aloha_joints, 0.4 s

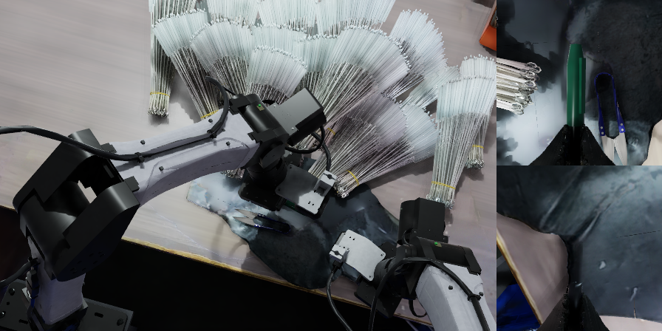R joints 3 77 35 -47 -6 -68, 185 -222 19, 0 11 -99, 94 -33 -4, 9. L joints -39 111 82 -51 17 62, 277 -39 72, -7 -33 -94, -97 23 -1, 9. Camera 15 7 864, 36 2 -93, 25 -96 7
[-0.685, 1.941, 1.438, -0.895, 0.300, 1.088, 0.09, 0.057, 1.347, 0.616, -0.826, -0.110, -1.179, 0.09]

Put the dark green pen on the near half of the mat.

[-0.687, 1.944, 1.436, -0.909, 0.303, 1.089, 0.05, -0.007, 1.440, 0.707, -0.796, -0.138, -1.241, 0.00]
